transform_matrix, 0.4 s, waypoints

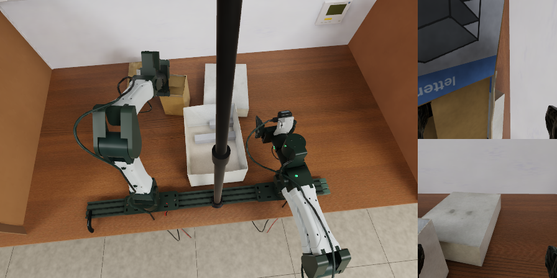R 240 -217 188, 99 12 -8, 12 -99 -5, 93. L 484 169 181, 74 -14 -66, 65 -12 75, 93. Camera -190 34 890, 46 -3 -89, -9 -100 -2
right matrix: 0.086 0.115 0.990 0.240 -0.044 -0.992 0.119 -0.217 0.995 -0.054 -0.080 0.188; gripper: 0.093
left matrix: 0.181 0.652 0.736 0.484 0.984 -0.119 -0.136 0.169 -0.001 0.749 -0.663 0.181; gripper: 0.093

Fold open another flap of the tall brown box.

left matrix: 0.181 0.635 0.751 0.511 0.983 -0.117 -0.138 0.162 0.000 0.763 -0.646 0.221
